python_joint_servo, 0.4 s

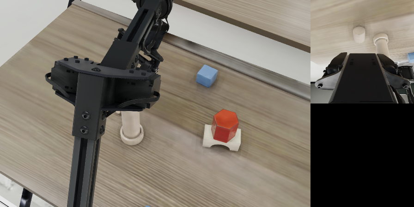R joints 14 39 -30 19 108 31, 347 134 93, -51 17 -84, -29 -96 -1, 51. Camera -23 -120 583, 54 29 -79, 48 -88 0
arm.servo_j([0.240, 0.688, -0.517, 0.328, 1.886, 0.542])
arm.gripper.move(0.051)

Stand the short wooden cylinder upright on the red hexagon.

arm.servo_j([0.266, 0.710, -0.461, 0.359, 1.837, 0.546])
